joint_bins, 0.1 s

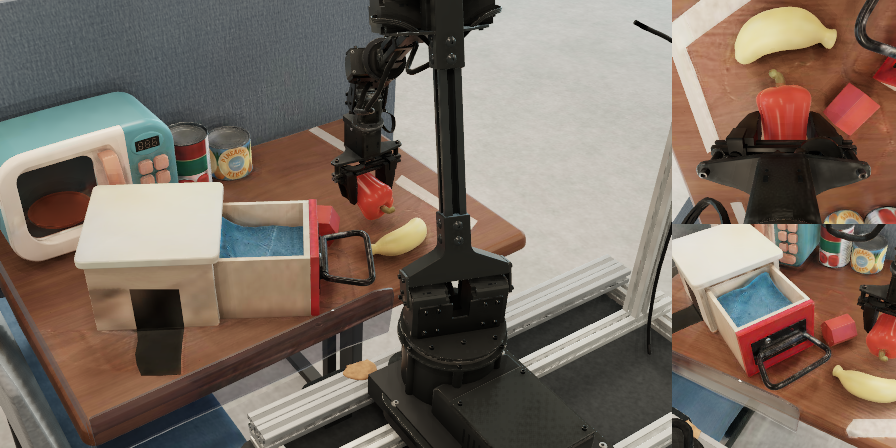R joints -19 20 18 3 52 -21, 310 -107 52, -1 0 -100, 0 100 0, 43. Camera -443 399 635, 70 -42 -58, -52 -85 0

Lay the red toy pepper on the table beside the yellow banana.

128 129 129 128 126 128 0
